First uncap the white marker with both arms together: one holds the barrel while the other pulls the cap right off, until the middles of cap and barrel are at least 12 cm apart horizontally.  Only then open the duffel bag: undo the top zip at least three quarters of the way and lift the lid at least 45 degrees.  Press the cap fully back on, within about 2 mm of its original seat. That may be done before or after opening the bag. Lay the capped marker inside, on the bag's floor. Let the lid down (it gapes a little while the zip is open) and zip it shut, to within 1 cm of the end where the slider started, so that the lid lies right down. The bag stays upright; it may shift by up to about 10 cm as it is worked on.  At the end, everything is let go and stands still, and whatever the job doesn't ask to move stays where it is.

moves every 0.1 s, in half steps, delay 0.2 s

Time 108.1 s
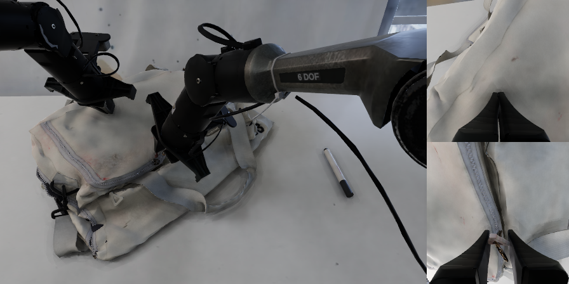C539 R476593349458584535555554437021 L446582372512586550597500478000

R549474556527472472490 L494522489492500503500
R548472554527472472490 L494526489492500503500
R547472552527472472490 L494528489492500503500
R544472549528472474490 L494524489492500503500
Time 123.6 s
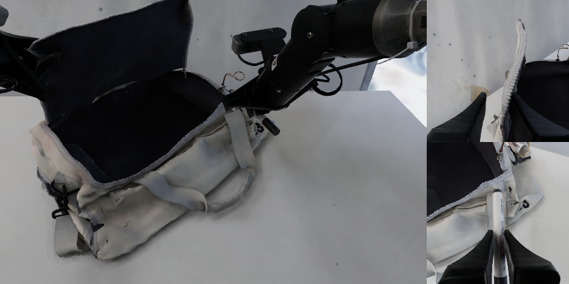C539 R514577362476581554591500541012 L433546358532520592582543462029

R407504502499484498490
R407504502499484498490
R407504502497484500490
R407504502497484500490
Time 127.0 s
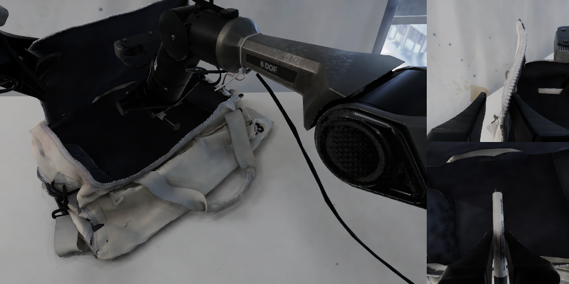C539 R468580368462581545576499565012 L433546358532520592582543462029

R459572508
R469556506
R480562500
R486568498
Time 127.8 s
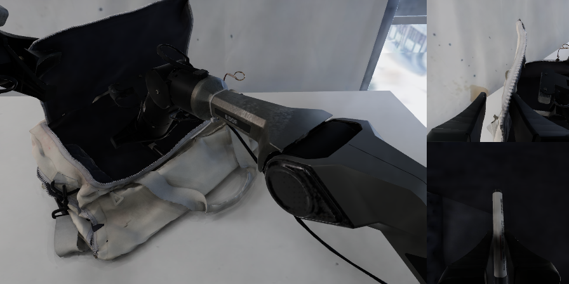C539 R460602371462582543576501566012 L433546358532520592582543462029

R491560494
R489534496
R489514496
R488504494503498500519
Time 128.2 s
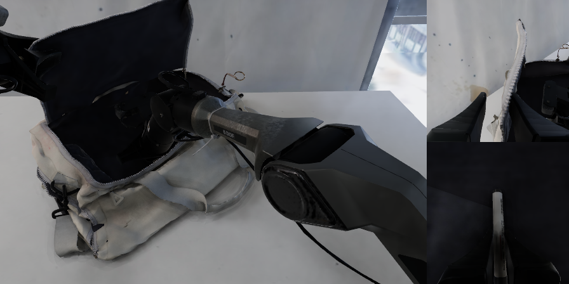C539 R461612371462582543576501565012 L433546358532520592582543462029

R490504493503498500519
R490504493500498500514
R490502493
R491500492
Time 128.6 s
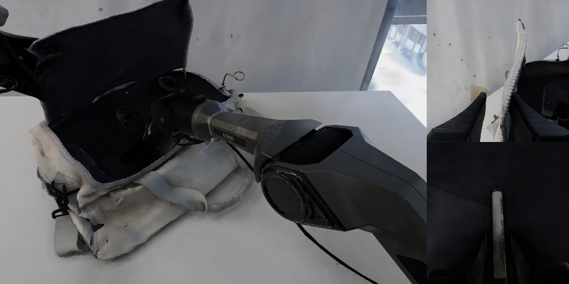C539 R461613372462582544576500565029 L433546358532520592582543462029

R491500492
R490500490
R492470489
R495442486
R496428485
R496408485
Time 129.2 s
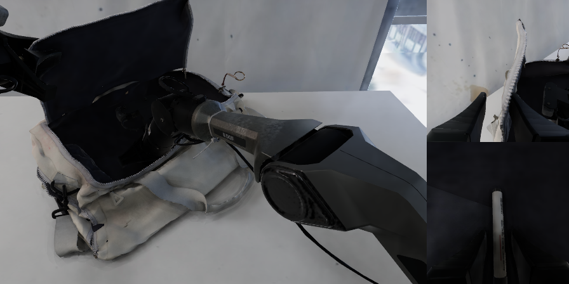C539 R461612371462582543576500565030 L433546358532520592582543462029

R498402487
R499414486
R515420476500500500508
R529426468500500500508
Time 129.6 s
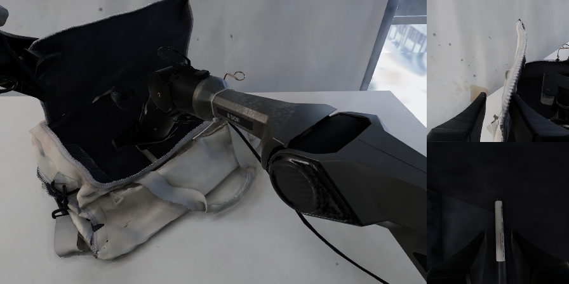C539 R461600370462582543575500566030 L433546358532520592582543462029

R530440470500500500505
R540448467 L512508489503502510500
R551452464 L523516478506506521500
R552456463 L526520471506506525500
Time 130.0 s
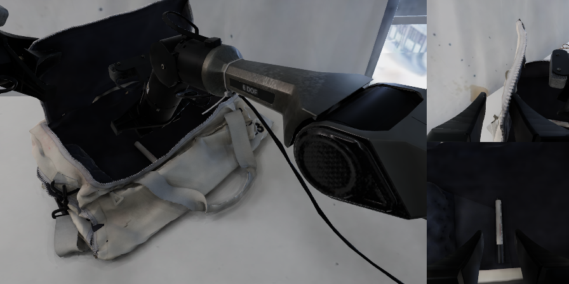C539 R465588366463582543575500566038 L433546358532520592582543462029

R552450463 L528522467508506527500
R553448460 L528522467508506527500
R548452461 L526522468506506525500
R543464480497510510500 L528530464507508530500
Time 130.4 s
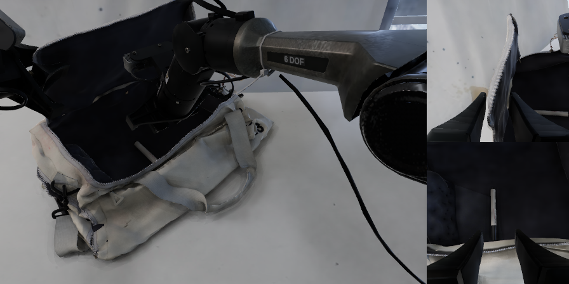C539 R475581360463582543575499566038 L437550354533522592573555460029

R538478497490522517500 L531536462510508533500
R537488510485532524500 L533544460512510539500
R537490512485536526500 L531548462513512540500
R535488514486536528500 L529548466514512539500
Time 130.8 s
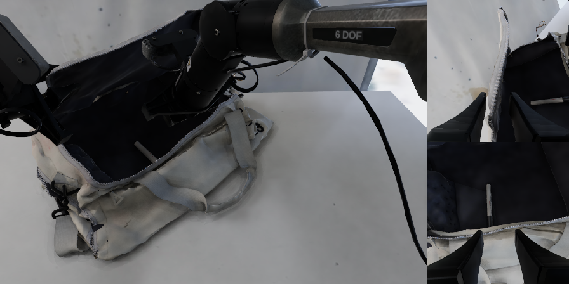C539 R482576357462581544579504561038 L442556349534525591560568459029

R534486512486536528500 L528548467514512539500
R534486512484536529500 L524556472513512538500
R534486512483536528500 L519562476513512538500
R534486512485536526500 L517564480513514538500
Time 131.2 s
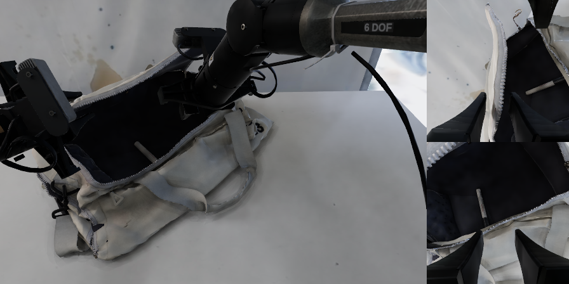C539 R489575359460580545588520543038 L447564343535527590539583460029

R534486512486536528500 L514564482514514539500
R536486511486536528500 L509562486513514538509
R537486512486536528500 L506562488513514538509
R535486514486536528500 L500550480513512530505
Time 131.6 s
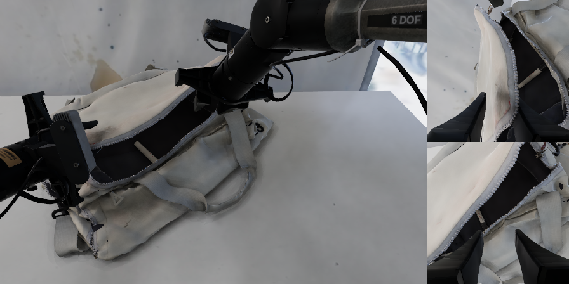C539 R496574361459578547591535522038 L450576340537530588516591462031

R535486514486536528500 L493538470512510526500
R534488512483536528500 L483512450508506517500
R536488511483536528500 L472492433504502509500
R536488511485534526500 L463474460500486503463
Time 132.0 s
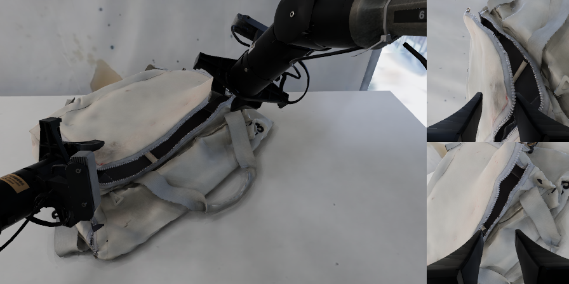C539 R503572363458576550587548500038 L450584337538531587498594467037

R536488511485534526500 L455464494497472500463
R535488514486536528500 L459466508488464494478
R534488515486536528500 L466464511483462488500
R524488519486536528500 L486466498479468478500
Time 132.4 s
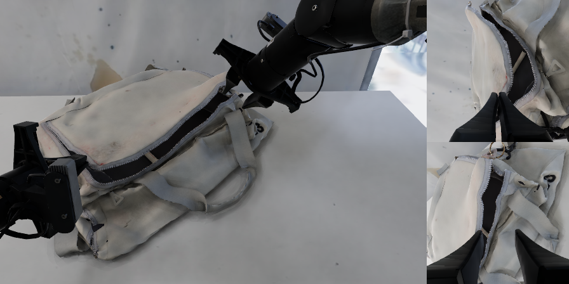C539 R509571365458575552578559479038 L444580332530532590498594467002

R518488524486536528500 L502470486475476474500
R510488530486536528500 L523474480473486468500
R503488538486536528500 L537476482472492463500
R501494542486536528500 L549478498473496460500
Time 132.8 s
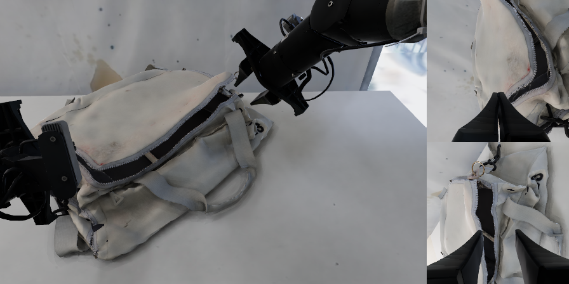C539 R514570368459573555563566459038 L442574332518539590515589458000

R501498542485534526500 L554480512473498460500
R503498540484534525500 L552482526473496460500
R503498540484534525500 L549492536470494463500
R503500538482534526500 L540498540468492467500
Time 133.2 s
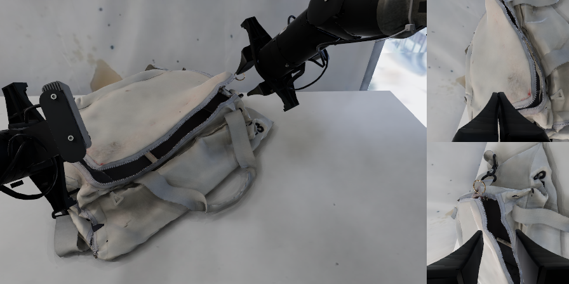C539 R514569374459571558542571443038 L450569333525547585535577447000

R504502535481534524500 L530502543467492470500
R504502535481534524500 L517504542466488471500
R504502535482534523500 L510506543466484471500
R505502534482534523500 L498508541465474476500
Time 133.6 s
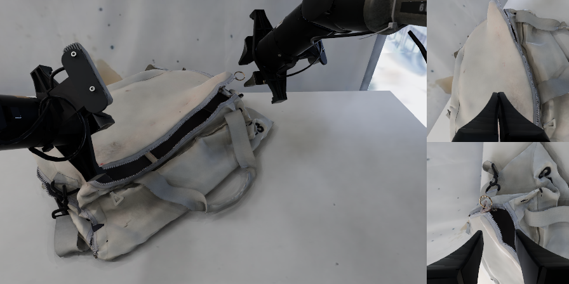C539 R514568380461570560519570431038 L457568341531556577549560437000

R505502534482534523500 L490508543465468484500
R504504522488522517500 L475510544467464490500
R503506510492510509500 L464510542468462491500
R501506502494502502500 L457510540471460492500
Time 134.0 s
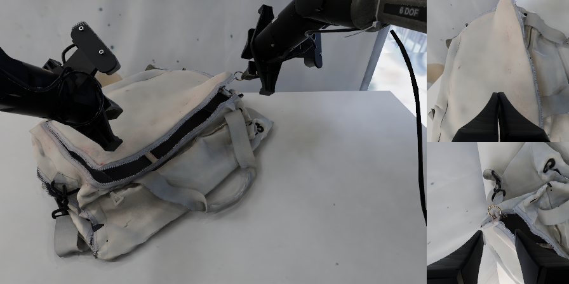C539 R515568386464569562496565424038 L457568349528566570565540436000

R500506500 L455510536474458492500
R499504498 L449508536478458494500
R497504500 L446506535480458497500
R497504500 L462506539478462491500
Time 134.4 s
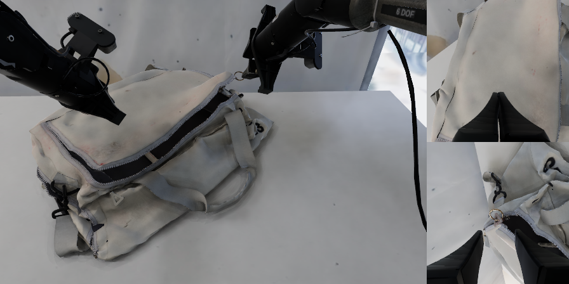C539 R515568387464570562492564423038 L451570357517575564580528447000

R497504500 L481508542476466485500
R497506500 L494508542476470481500
R499506498 L501510542475472476500
R499504498 L502514536478476477500
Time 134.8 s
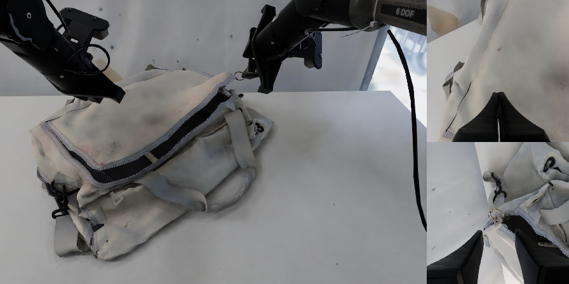C539 R515568387464570562492564423038 L445570365507581558591519462000

L503518528480480480500
L503516518485486486500
L503516508491490492500
L503516500495494494500
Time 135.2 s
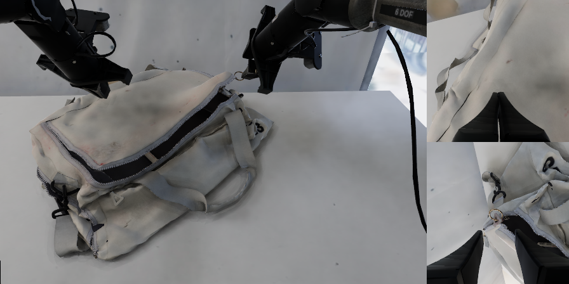C539 R515568387464570561492563423038 L445573371509587549596505473000

L502518499496496495500
L503518500
L503522500
L503522500
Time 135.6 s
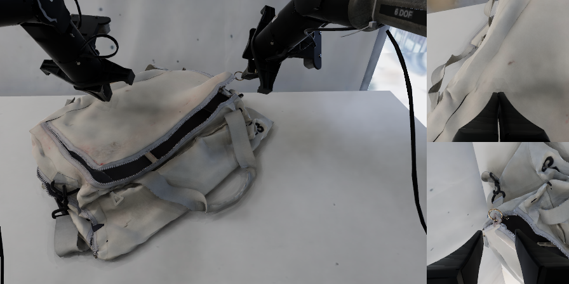C539 R515568387464571561492563423038 L446575372510588547597502476000

L502518499
L502512499
L502506499
hold
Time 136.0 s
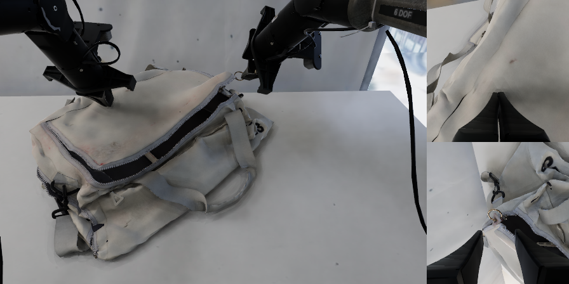C539 R515569387464571561492563422038 L446578372509588546597502476000

hold
hold
hold
hold
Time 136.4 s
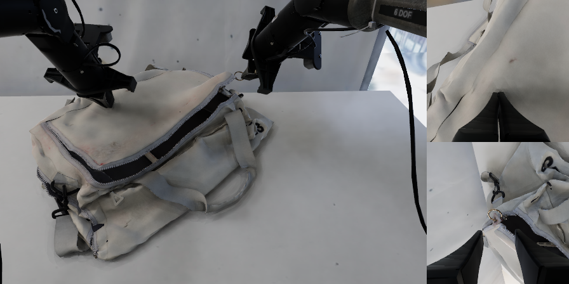C539 R515569387464571561492563422038 L446579372510588546597501477000

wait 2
R492516519504496495500 L500510500
R483532538506492491500 L500522500
R478542547506488488500 L500528497
R474546545508486487500 L500530493
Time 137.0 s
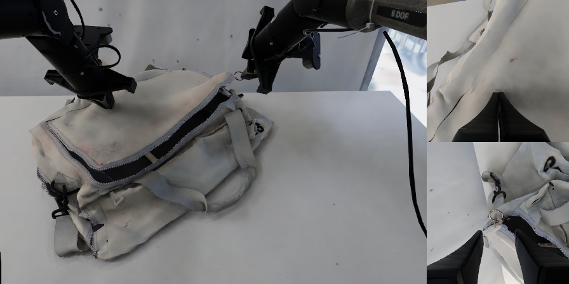C539 R515569389464570561493563423038 L446579372510588546597501477000

R474540535506488491500 L498528491
R476530528504492492500 L499528488
R477524522502494496500 L498526487
R477522520 L498528487494502502500
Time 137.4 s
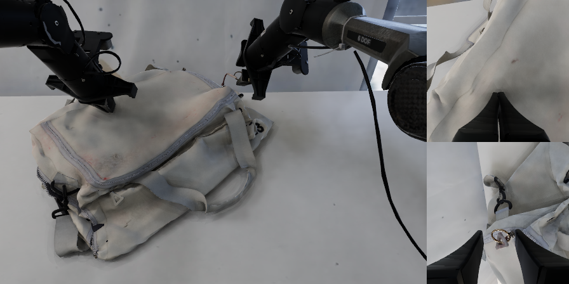C539 R513577397465571562499566425038 L446581373511587549597501477000

R483514510 L498526487491502502500
R487508502 L499524488491500502500
R490502497500498500462 L498526487491500502500
R490498497502498499462 L498528487491500502500
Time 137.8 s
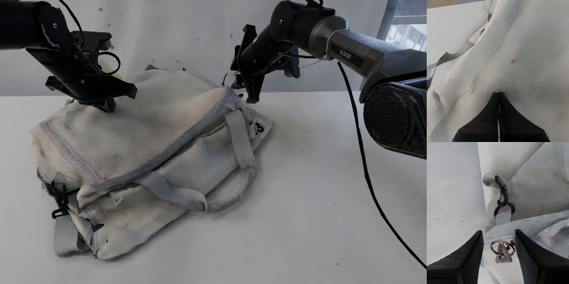C539 R511581400465571561502566425038 L446581373511586550597500477000

R493498498502500499477 L498526487491502504500
R493498498502500499479 L499522488491502504500
R494498499500500500479 L498526487490502503500
R494496499500498500479 L498528487490502503500
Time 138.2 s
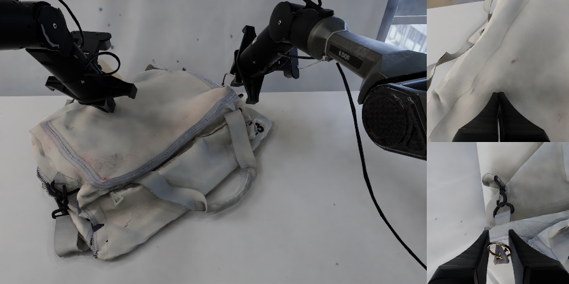C539 R510581400465571561502566425022 L446581373511586550597500478000

R509496478500496497490 L498526487490502503500
R525496456501494492490 L499524488490500503500
R527496442502492489490 L498526487490500503500
R524486442504492489490 L498528487490502503500
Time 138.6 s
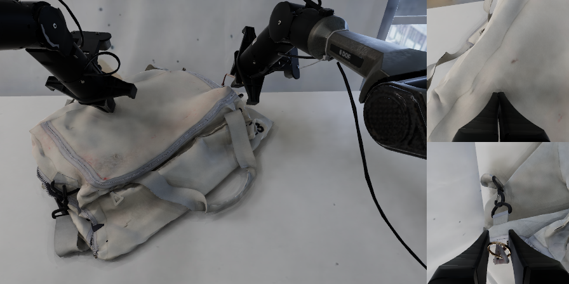C539 R511582398466573560504565424022 L446581373511586550597500478000

R505484444506492491490 L498526487491502504500
R487486442506492491490 L499522488491502504500
R463490450507490492490 L498526487490500503500
R445492456505488494490 L498528487490502503500
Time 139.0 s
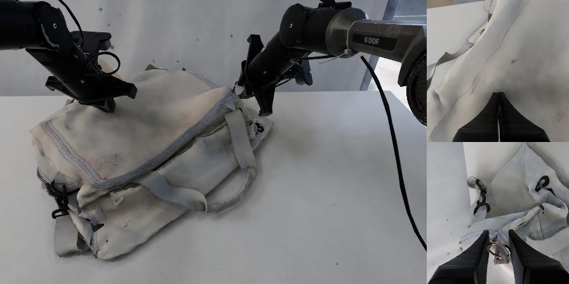C539 R514583387468575557511563423022 L446581373511586550597500478000

R436490461506488491490 L498526487491502504500
R436490461504486489490 L499524488491502504500
R441492454505482486490 L498526487490500503500
R446498445502478483490 L498528487490502503500
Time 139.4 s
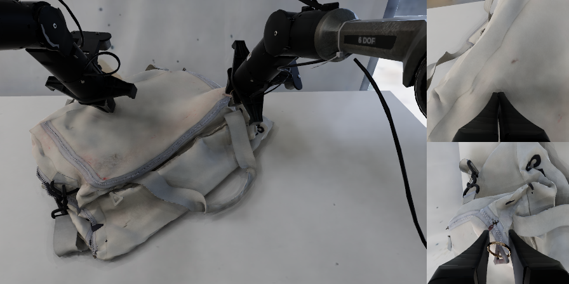C539 R506583381468576556519563425022 L446581373511586550597500478000

R450506440501476482490 L498526487491502504500
R450514437501474482490 L499522488491502504500
R449518438503470480490 L498526487490500503500
R450522440503466480490 L498528487490502503500
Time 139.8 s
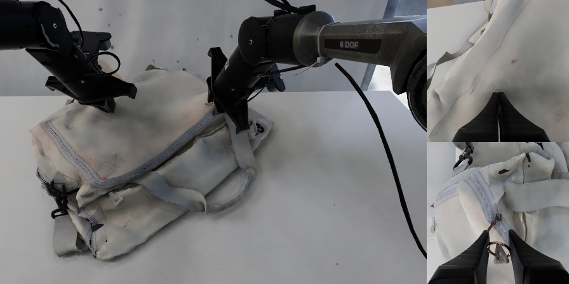C539 R498584373469579553533562428022 L446581373511586550597500478000

R448518441503464480490 L498526487491502504500
R448514441504462482490 L499522488491502504500
R449512438504466485490 L498526487490500503500
R446514435503470488490 L498528487490502503500
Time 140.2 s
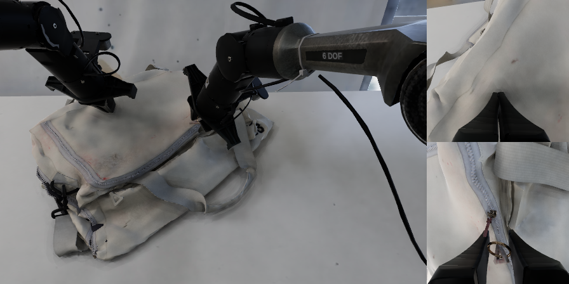C539 R490588365468582548551558436022 L446581373511586550597500478000

R445514434502476493490 L498526487491502504500
R444512435502478496490 L499524488491502504500
R441510434502478499490 L498526487490500503500
R442508433503480500490 L498528487491502504500
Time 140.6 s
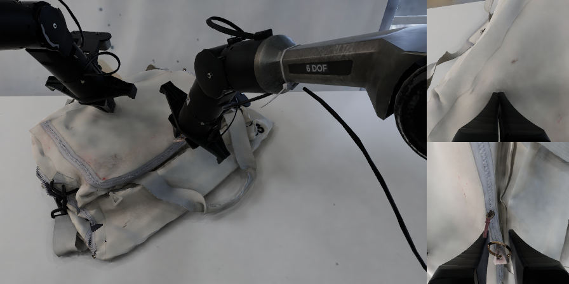C539 R483591356467584544563554444022 L446581373511586550597500478000

R441504434501480502490 L498526487491502504500
R439502436501480502490 L499522488491502504500
R434502432501480502490 L499524488491502504500
R434500432501480502490 L498526487492502503500
